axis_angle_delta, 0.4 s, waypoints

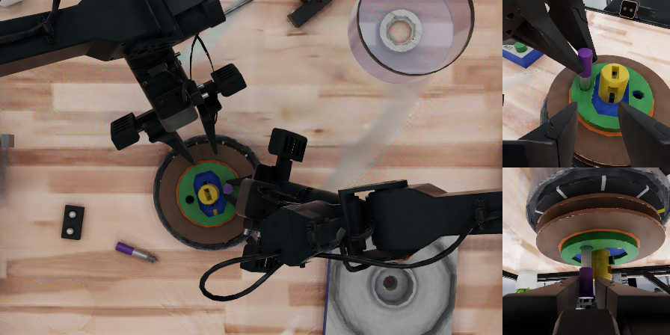R -26 28 123, 17 74 -65, -97 23 1, 13. L 26 71 127, -78 -39 -50, -45 89 0, 28. Camera 4 6 856, 0 0 -100, 1 -100 0

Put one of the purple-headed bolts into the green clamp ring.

right position: 0.0 0.0 -0.9; rotation: -0.93 -0.01 0.36 0.4; gripper: 0.0
left position: 0.0 0.0 0.0; gripper: 2.8
